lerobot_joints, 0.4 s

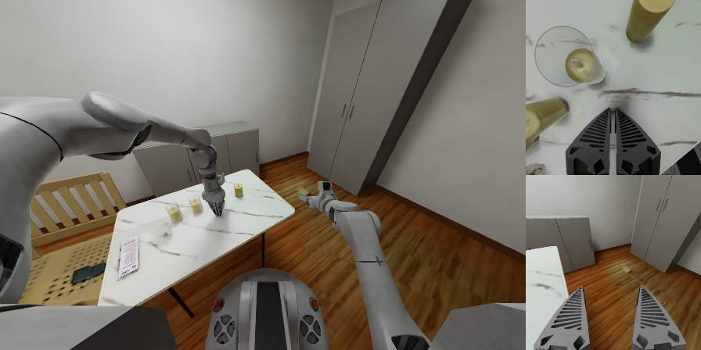R joints -76 -1 0 -123 0 -58 0, 487 -243 72, 86 -2 -51, -1 -100 2, 119. L joints -30 26 136 -57 -141 60 15, 411 247 15, 0 0 -100, -18 -98 0, 9. Base. Camera -118 24 601, 84 0 -55, 0 -100 0
{"right_j1.pos": -76.2, "right_j2.pos": -0.9, "right_j3.pos": 0.5, "right_j4.pos": -123.4, "right_j5.pos": -0.5, "right_j6.pos": -58.0, "right_j7.pos": 0.0, "right_grip.pos": 99, "left_j1.pos": -29.8, "left_j2.pos": 25.9, "left_j3.pos": 136.5, "left_j4.pos": -57.3, "left_j5.pos": -141.2, "left_j6.pos": 60.4, "left_j7.pos": 15.4, "left_grip.pos": 7, "forward.pos": 0.0, "left.pos": 0.0, "turn_left.pos": 0.0}

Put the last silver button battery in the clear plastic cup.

{"right_j1.pos": -76.2, "right_j2.pos": -0.9, "right_j3.pos": 0.5, "right_j4.pos": -123.4, "right_j5.pos": -0.5, "right_j6.pos": -58.0, "right_j7.pos": 0.0, "right_grip.pos": 99, "left_j1.pos": -37.6, "left_j2.pos": 32.4, "left_j3.pos": 137.8, "left_j4.pos": -66.3, "left_j5.pos": -142.6, "left_j6.pos": 62.5, "left_j7.pos": 18.1, "left_grip.pos": 0, "forward.pos": -0.1, "left.pos": 0.1, "turn_left.pos": 0.0}
